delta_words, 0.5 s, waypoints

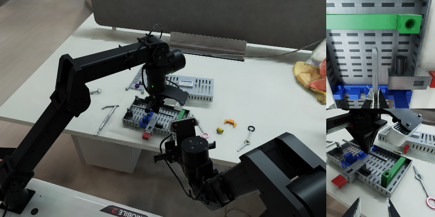R 43 606 498, -23 31 92, 97 -1 25, 29. L -21 634 640, 0 100 1, -35 1 -94, 5. Camera 690, 0 70 71, 100 0 0

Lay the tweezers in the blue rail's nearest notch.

R right 0 tipaway 0 open 1 L right 5 down 15 near 5 ccw 1 tipleft 1 close 5
